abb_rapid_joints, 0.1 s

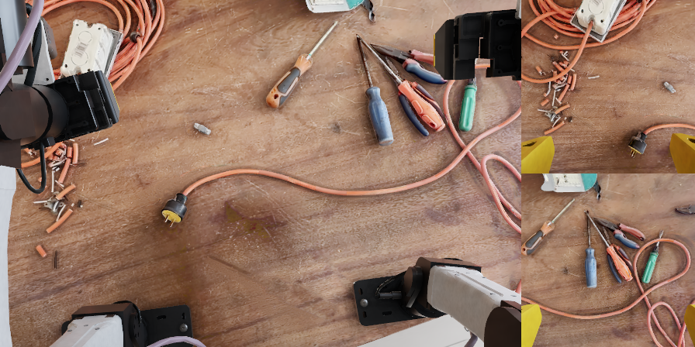R joints -13 77 98 -84 -5 -10, 274 -279 313, 47 -1 -88, -3 -100 -1, 94. L joints -4 77 86 -77 -3 -12, 282 220 257, 38 3 -93, 16 -99 3, 73. Camera 47 15 814, 22 -3 -97, -13 -99 0
T_ROB_R: MoveAbsJ [-13.4,77.1,98.1,-83.9,-5.3,-9.9], vmax, fine, tool0;
T_ROB_R: g_MoveTo 94.0;
T_ROB_L: MoveAbsJ [-3.9,76.8,85.8,-77.3,-2.6,-12.4], vmax, fine, tool0;
T_ROB_L: g_MoveTo 73.2;

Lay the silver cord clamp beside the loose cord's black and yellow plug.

T_ROB_L: MoveAbsJ [-9.5,80.4,82.5,-74.4,-5.9,-28.4], vmax, fine, tool0;
T_ROB_L: g_MoveTo 65.7;
